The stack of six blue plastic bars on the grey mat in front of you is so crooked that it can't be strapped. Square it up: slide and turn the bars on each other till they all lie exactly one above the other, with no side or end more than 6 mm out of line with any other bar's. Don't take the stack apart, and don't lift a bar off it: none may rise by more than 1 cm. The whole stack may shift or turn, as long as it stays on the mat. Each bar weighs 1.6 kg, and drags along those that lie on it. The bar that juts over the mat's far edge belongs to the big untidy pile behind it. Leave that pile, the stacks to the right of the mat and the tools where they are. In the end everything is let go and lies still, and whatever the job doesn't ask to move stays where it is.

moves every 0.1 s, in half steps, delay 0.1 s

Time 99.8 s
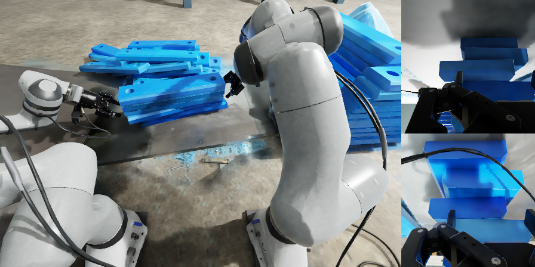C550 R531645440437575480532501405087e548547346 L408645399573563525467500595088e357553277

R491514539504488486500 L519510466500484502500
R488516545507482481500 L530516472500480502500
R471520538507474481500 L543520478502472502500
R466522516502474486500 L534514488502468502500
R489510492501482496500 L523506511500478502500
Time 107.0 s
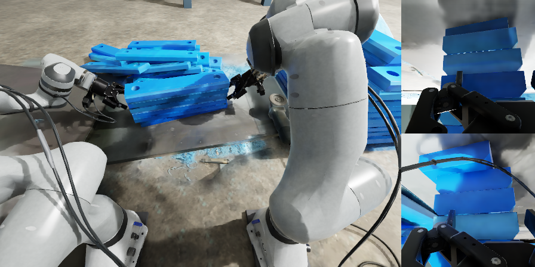C550 R536644433425566498503500400087e553536339 L415643414577564501498500600088e358563300

R524558501499494490500 L489542505
R521566507500492488500 L491546507
R509544507501496492500 L496528503
R505538507501496494500 L506526499
R507542507501496492500 L513530494
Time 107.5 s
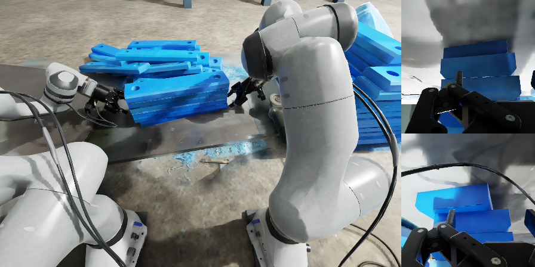C550 R541658433431573495507500400087e552543344 L414652415577564501499500600088e357568302

R505556507499494492500 L519536494
R499552508499496492500 L519530496
R490522511 L515514494
R485504510 L515506490
R481500506 L517500494
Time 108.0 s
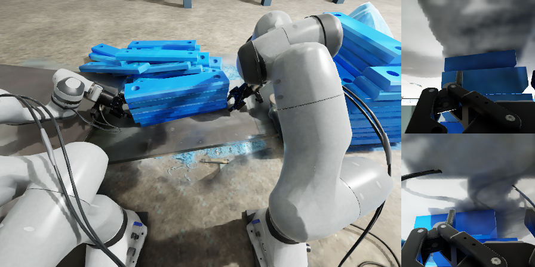C550 R539666435435576493510500400087e551547346 L418658413577564501499500600088e357570302

R486502500 L516498498
R484500496 L520496501
R477498493 L530494502
R475498491 L540494503
R471498490 L548492504
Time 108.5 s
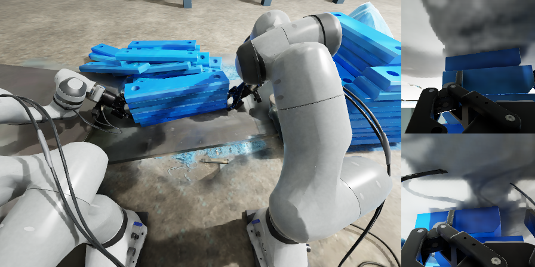C550 R538666435436577495508500400088e550546346 L419658413576565501499499600088e357569302

R471496490499496504500 L556492505499496496500
R471496490499496506500 L564492506
R471496490497496506500 L565492509
R469496490497496506500 L563492510
R469496490497496506500 L555492511
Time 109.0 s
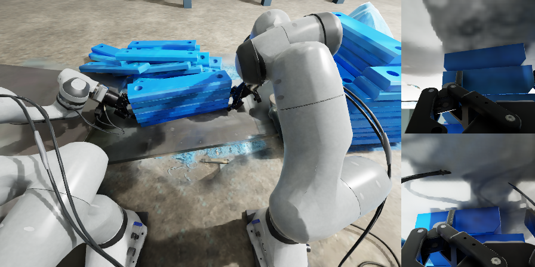C550 R538666435437577495508501400088e550546345 L424658413576565501498500600088e357569302

R469496490497496506500 L545492510
R491486495497504506500 L513496508
R510474501497512506500 L485498504
R509458505499508504500 L487498504
R505454509 L492498501
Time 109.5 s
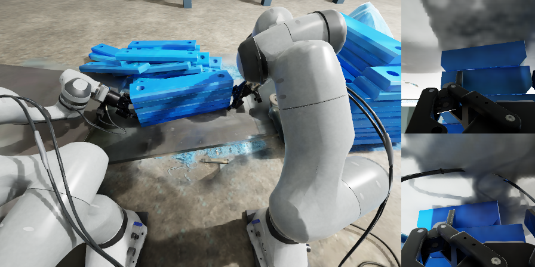C550 R540660436435576498503501400087e550544344 L423658414577564502497500600088e357570303

R487472510 L507498495
R480490515 L511500491500498502500
R487498524498496500500 L508500487500494502500
R487496537500494502500 L506500485502494502500
R484496544502494502500 L502500484502494500500
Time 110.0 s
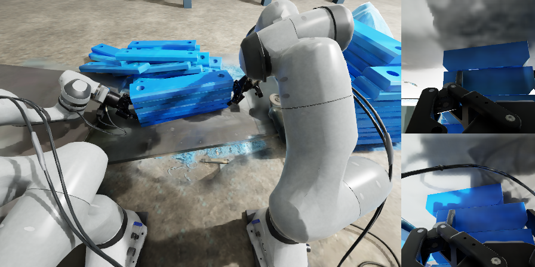C550 R538657439435576494507499400088e551544345 L424658413577564505494499600088e356570301

R484498544502494502500 L504500482500494500500
R485498534 L504500482
R488498529502498500500 L504500482498498502500
R491500521 L504500484
R491498519 L504500484
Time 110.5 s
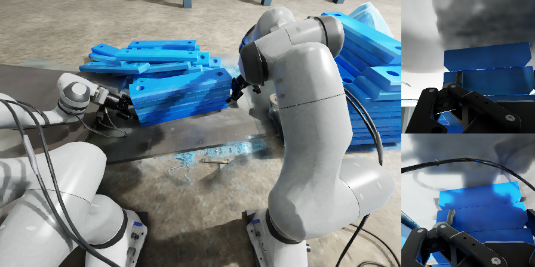C550 R537658443435576492511499401088e552548347 L424658412576564508490499599088e355569299

R494500513 L500498488
R497500508 L495498489
R499502504 L489498492
R502504498 L486498496
R505506493 L486498500
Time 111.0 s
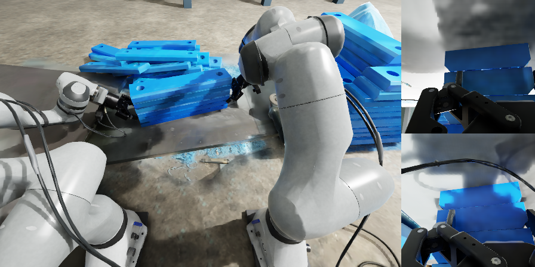C550 R537658443435576493510500401088e552547347 L422658412576565507491500600088e355569298

R503504492 L492498503
L498498502
L502498500
L504498501
L502498502
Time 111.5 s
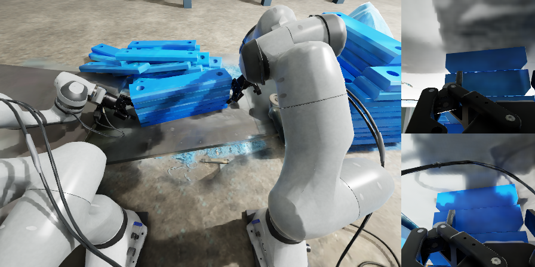C550 R537658442435576493510500401088e553547347 L421658412576565507491500600088e355569297

L502498500
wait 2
R512500504500488500500 L492498499500484500500
R521498507500478500500 L484498498500470500500
R525488509498478502500 L485486490502476500500
R521478509498484502500 L491476489500488502500
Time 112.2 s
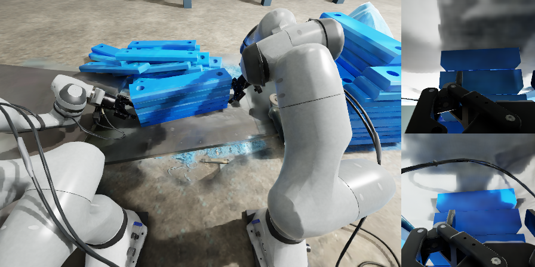C550 R541658443436575486521500402088e555549348 L419657411575564518476500597088e355567294

R514456504500490498500 L494458499497496506500
R508442503501494496500 L494448499497498508500
R508424503 L489430489497498508500
R510416503 L486420484497498506500
R511412506498496498500 L488412482497498508500
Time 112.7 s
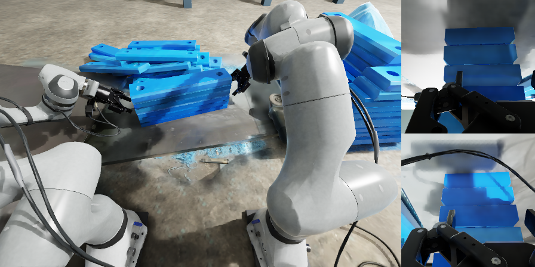C550 R543639445437576484526501403088e559546347 L416639411570568519473500596088e357556286

R513410508499496496500 L492410485497498510500
R513412512499496494500 L490408483496498512500
R514414514501496496500 L485410478496496514500
R518424517501494494500 L481426473494494517500
R522434519501492494500 L484440472491492521500
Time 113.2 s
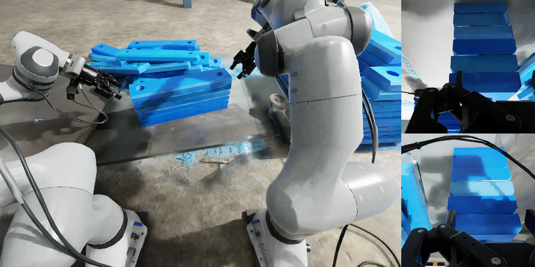C550 R547619449441579483529501404088e562543346 L413618407562576520470500595088e362545278

R511466511499494496500 L494470483494496513500
R502494502 L499492494
R500508498 L502508500
L500506502
hold
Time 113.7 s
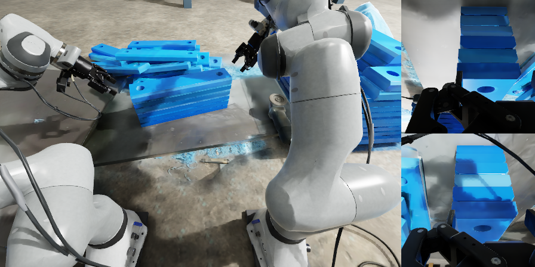C550 R548615450442580481532500405088e564545347 L412614405557580519468500595088e366538275

hold
hold
hold
hold
hold
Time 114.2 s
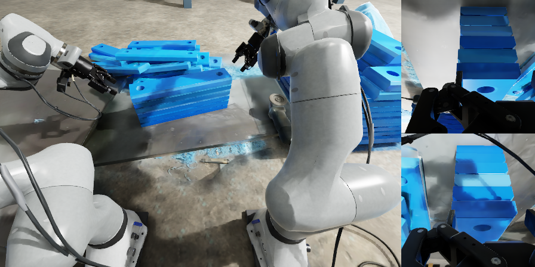C550 R548615450443580481532500405088e564545347 L412614405557580519468500595088e366538275

hold
hold
hold
hold
hold
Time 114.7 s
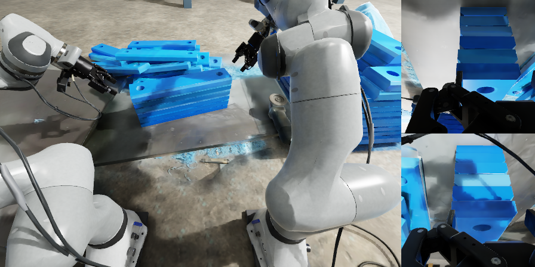C550 R548615450443580481532500405088e564545347 L412614405557580519468500595088e366538275

hold
hold
hold
hold
hold
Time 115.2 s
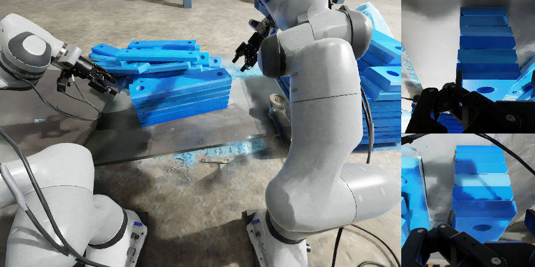C550 R548615450443580481532500405088e564545347 L412614405557580519468500595088e366538275

done
